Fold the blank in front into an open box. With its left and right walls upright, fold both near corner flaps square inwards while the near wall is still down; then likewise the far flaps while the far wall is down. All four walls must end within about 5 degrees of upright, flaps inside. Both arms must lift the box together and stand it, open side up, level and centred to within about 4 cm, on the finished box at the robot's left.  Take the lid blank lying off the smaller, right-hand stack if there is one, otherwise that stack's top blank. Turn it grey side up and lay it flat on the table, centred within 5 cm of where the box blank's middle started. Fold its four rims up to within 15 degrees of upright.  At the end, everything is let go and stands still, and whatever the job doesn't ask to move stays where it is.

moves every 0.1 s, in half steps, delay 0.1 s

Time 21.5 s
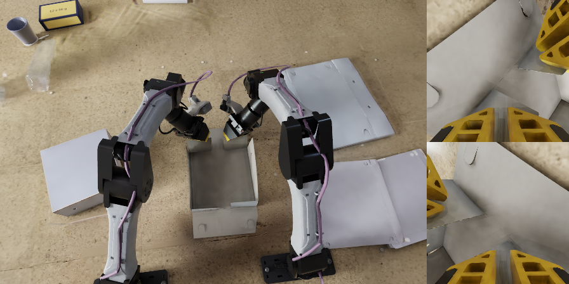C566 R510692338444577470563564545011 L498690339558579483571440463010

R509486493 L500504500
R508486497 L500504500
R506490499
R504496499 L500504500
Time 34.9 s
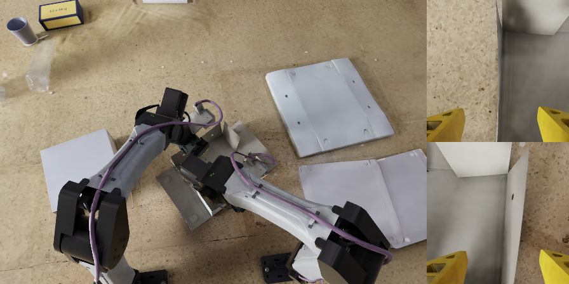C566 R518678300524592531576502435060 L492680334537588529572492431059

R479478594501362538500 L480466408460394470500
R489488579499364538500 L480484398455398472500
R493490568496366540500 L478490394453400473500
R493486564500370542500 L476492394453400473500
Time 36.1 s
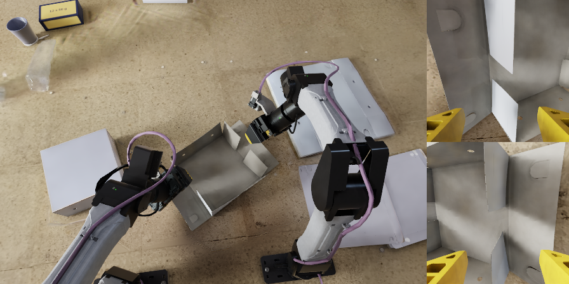C566 R533681336442581488565555553060 L474681296542585532568447551059

R530596557504510515500 L477578503528504488500
R509578534509506507500 L494570511516500498500
R494564515507502507500 L499562508510500499500
R492548499497502508500 L501546494502502500500
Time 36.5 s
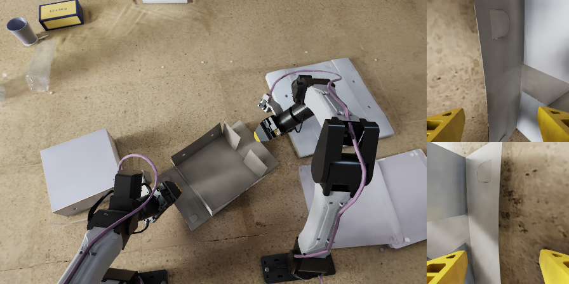C566 R538694341439578490565557550060 L470694294545581537565441548059

R492536487491502509500 L501540482496504501500
R491520489491502509500 L501524482
R491510491493502507500 L500516484
R491510491493502507500 L502508488
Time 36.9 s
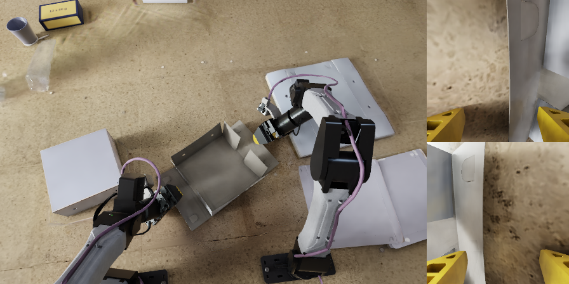C566 R538697341438578489565558549060 L470698294545582536565442549059

R491510491493502507500 L502508486
R491510491493502507500 L502508486
R491510491493502507500 L502508486
R493510491495502507500 L500508486
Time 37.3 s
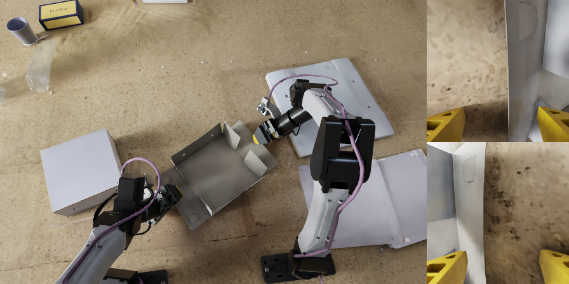C566 R537697341437577489564559549060 L470698294546581536565442548059

R495512489495502505500 L500508486
R499512492 L500508486
R503512492 L500508486
R505512495 L498508488494500501500
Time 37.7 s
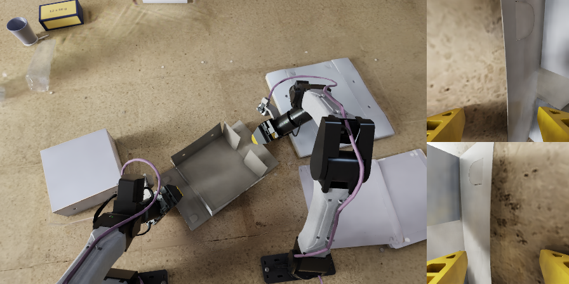C566 R536697340435575489562562548060 L471698294546581537566441547059

R505512495 L498508488494498501500
R505512495 L498508488494498501500
R505512495 L497508490494498501500
R505512495 L497508492494498501500
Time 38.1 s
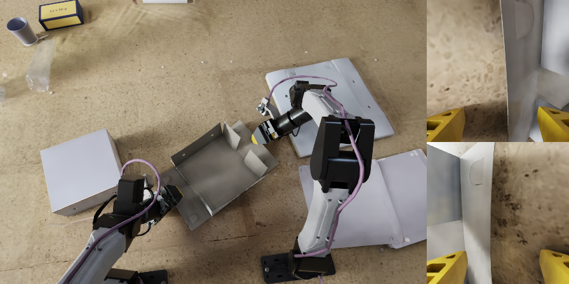C566 R536697340435575489562562548060 L471698294546581538566441546059

R505512495 L497508492494498501500
R502502488494500497500 L498502484490498501500
R501490482492500497500 L497496475486498500500
R487482476492502499500 L509482495492494497500
R474472470492504503500 L523468523501492494500
R460454454481502518500 L542446548519496478500
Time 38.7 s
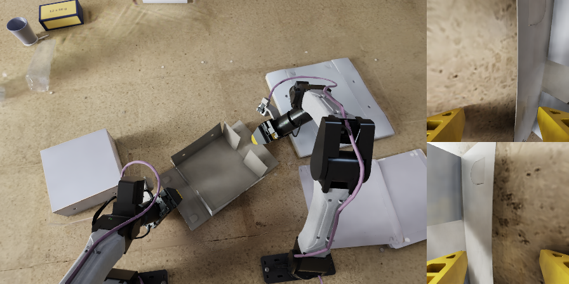C566 R535697339434574487562564546060 L471698290545583533566444550059

R449434446474498531500 L555422566537502463500
R454408453466500542500 L555402568549504450500
R461390460463500551500 L554390562554508445500
R471418492487504524500 L535412551532498472500
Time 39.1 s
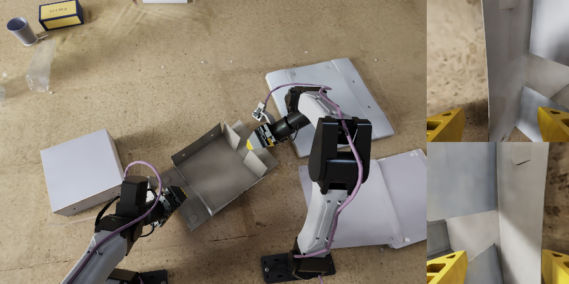C566 R529690331424561476551578536060 L477694292557573538557432546059

R478448511508508497500 L516440547510488501500
R488472527533510468500 L503462537490490531500
R495478538552510447500 L494474529479494552500
R499472536561508440500 L496476532474496555500
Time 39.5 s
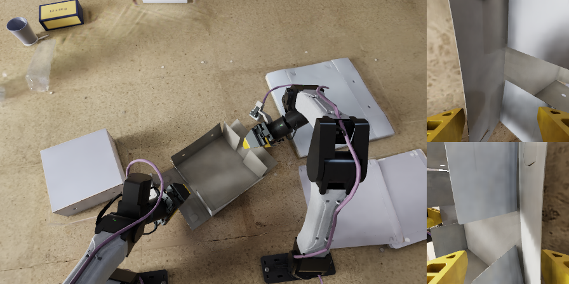C566 R526689330426563477554577534060 L478691293552578535559437550059

R504472533563508438500 L498476532474496555500
R503472539568514449500 L497476534478494554500
R503470549577518456500 L497476538484492554500
R502464555584520465500 L497478536489490553500
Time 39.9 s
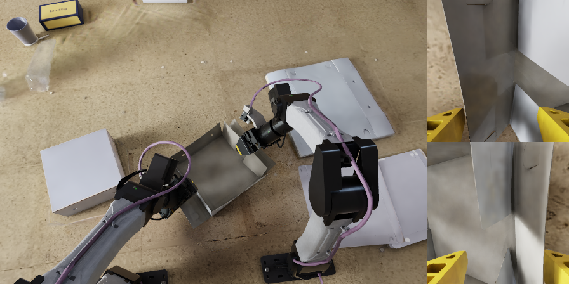C566 R523689328446584494571549551060 L479691295528595517575468557059

R504456561589520472500 L497480536493490553500
R497442562594518491500 L502478541502490545500
R490432559596514507500 L508476547511492538500
R488418559598510520500 L513480552522492531500
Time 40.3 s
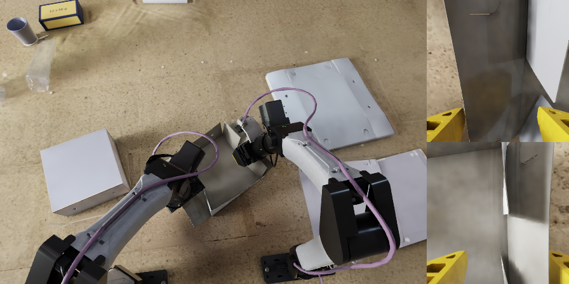C566 R523692326458588523577522560060 L480692297501600508581495559059

R485406563599508526500 L518484557529492526500
R494432542570508520500 L524494548524496513500
R502462514539506511500 L527500538518498502500
R502462516523506507500 L527496538517498494500
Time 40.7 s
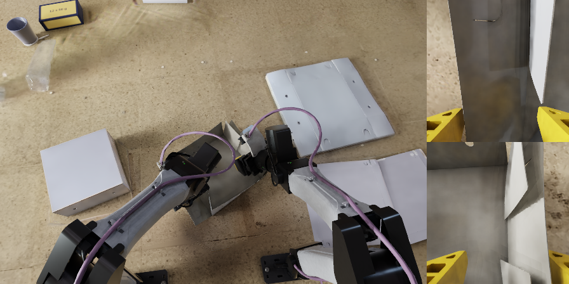C566 R523693324453575547577509563060 L480693298485598510581506558059

R501458522520506505500 L527490538517498492500
R498454526520506505500 L525488538517498492500
R498454526520504505500 L525488538517498492500
R498454526520504505500 L525488538517498492500
R498454526520504505500 L525488538517498492500
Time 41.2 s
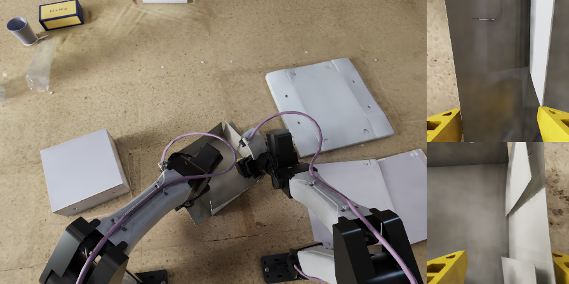C566 R524693323453574548578509563060 L481693298485598511581505558059

R499458524518504504500 L522488533515498492500
R499472520512504504500 L518488529511498493500
R502484514506504501500 L511490520509498495500
R503494508 L507496511
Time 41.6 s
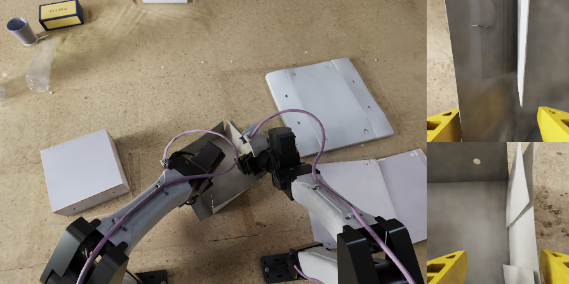C566 R523688326452570553578506562060 L483692302488598517581500559059

R501494506
R499494506 L498500498
R499494506 L497502495
R499494504 L497502495
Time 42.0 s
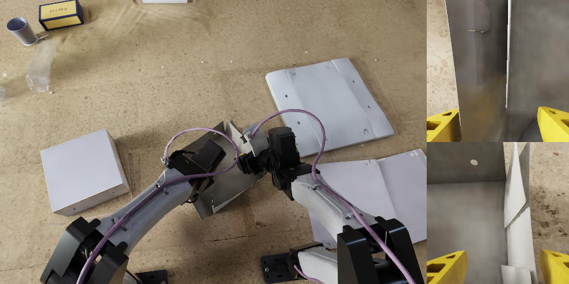C566 R524688326453570554579506561060 L484692303489598518580498560059

R497494504 L497502495
L497502495
L497502495
L497500495
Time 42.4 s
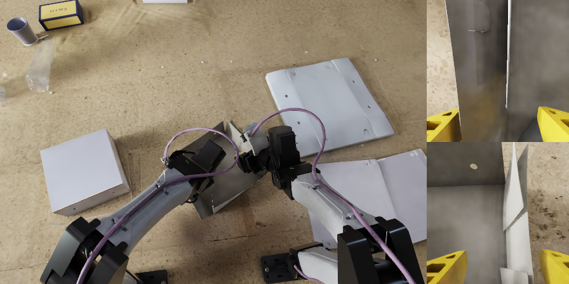C566 R523688327453570554579505561060 L484692303489598518580498560059

L497502495
L497500495
L497502495
L497502495
L499500496
L499502496
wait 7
L503498505500500500535
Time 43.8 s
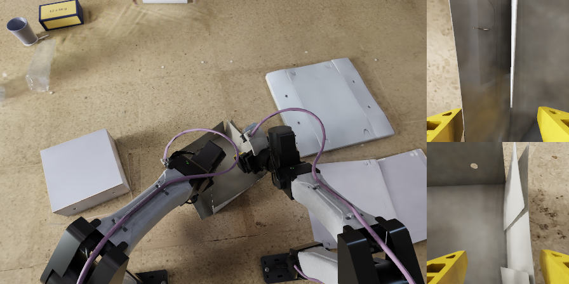C566 R523688327453570554579506561060 L483692303488598518580499560059

L507498507500502500535
L514498512500502500518
L522498519500504500500
L528496514
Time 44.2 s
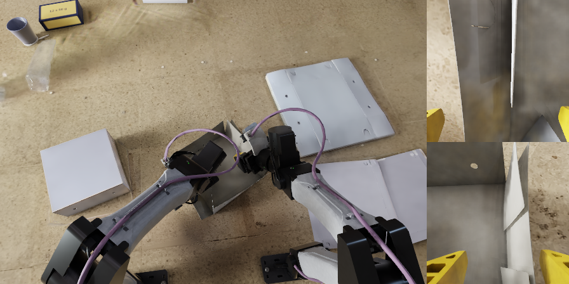C566 R523688327453570554579506561060 L484692303488598517581500559094

L531494508502500498500
L534494487502494498500
L534494474502488498500
L532494474502494498500
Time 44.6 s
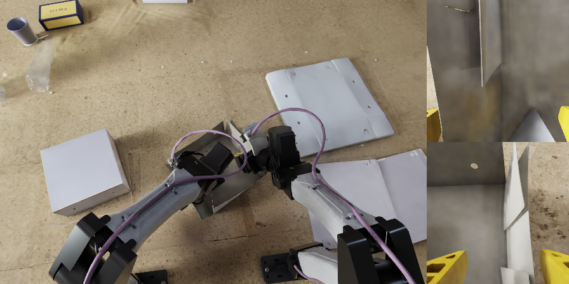C566 R523688327453570554579506561060 L488692301488598517582500558094

L527494480502500498500
L516494490
L506494499
L500494502
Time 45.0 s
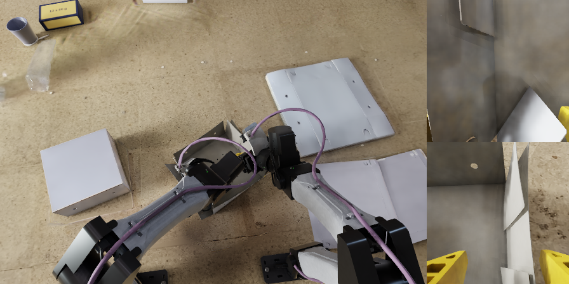C566 R523688327453570554579506561060 L493692297489598517582499557094

L499494504
L499494504
L499494504
L499494504
L499494504
